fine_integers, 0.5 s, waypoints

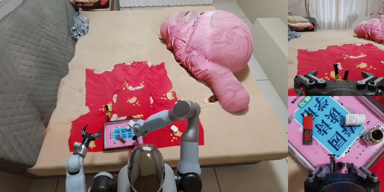R 377 48 28, 12 12 -99, 75 -66 1, 33. L 423 336 206, 93 -24 -28, -25 -97 0, 103. Camera -104 18 1322, 56 -4 -83, -6 -100 0
37656,4763,2800,-27917,-12723,-2464,3266,42314,33626,20590,23792,-3123,17851,10340

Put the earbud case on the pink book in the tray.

37479,4884,2906,-27926,-12484,-2456,3694,42314,33627,20590,23792,-3122,17851,10340
